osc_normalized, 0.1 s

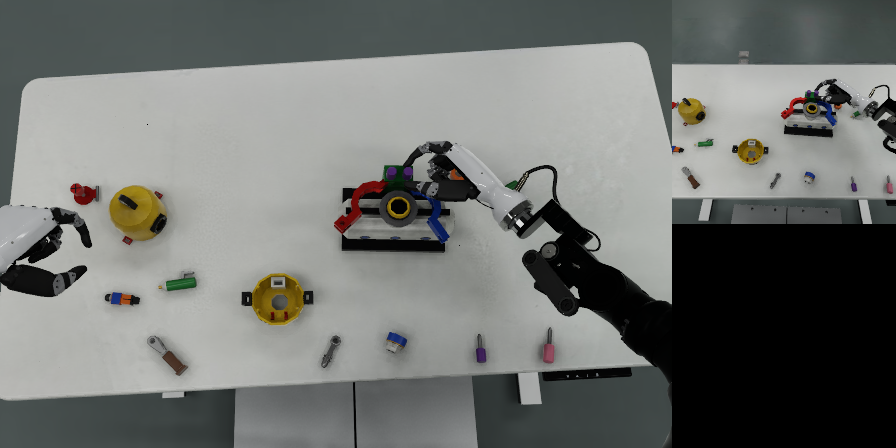R 499 -80 124, 2 100 -1, 100 -2 1, 23, tips -42 127 187, -45 171 205, -49 122 151, -69 128 142, -89 134 133. L 349 346 220, -1 -65 -76, 99 -12 9, 23, tips 37 99 198, 41 158 210, 44 111 155, 65 115 148, 87 119 142. Camera 158 27 959, 30 0 -95, 0 -100 0

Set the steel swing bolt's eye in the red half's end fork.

[0.007, -0.003, 0.013, 0.000, 0.000, 0.000, 0.38, 0.000, 0.000, 0.000, 0.000, 0.000, 0.000, 0.000, 0.000, 0.000, 0.000, 0.000, 0.000, 0.000, 0.000, 0.000, 0.000, 0.000, 0.000, 0.000, 0.000, 0.000, 0.51, 0.000, 0.000, 0.000, 0.000, 0.000, 0.000, 0.000, 0.000, 0.000, 0.000, 0.000, 0.000, 0.000, 0.000, 0.000]
